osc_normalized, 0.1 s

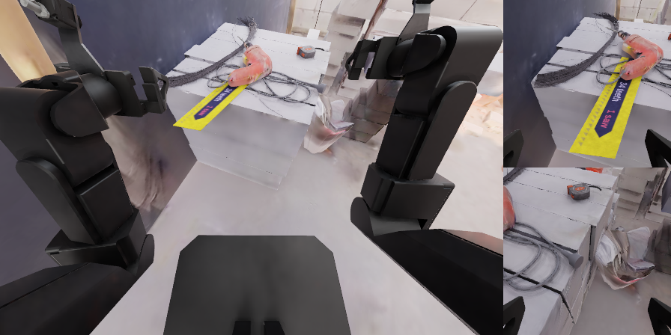R 616 -255 767, 86 0 -51, 0 -100 0, 99. L 518 242 782, 94 -9 -32, -9 -100 0, 99. Base. Camera 218 23 963, 50 0 -87, 0 -100 1

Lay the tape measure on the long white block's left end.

[0.000, 0.000, 0.000, 0.000, 0.000, 0.000, -0.99, 0.000, 0.000, 0.000, 0.000, 0.000, 0.000, -0.98, 0.015, -0.027, 0.010]
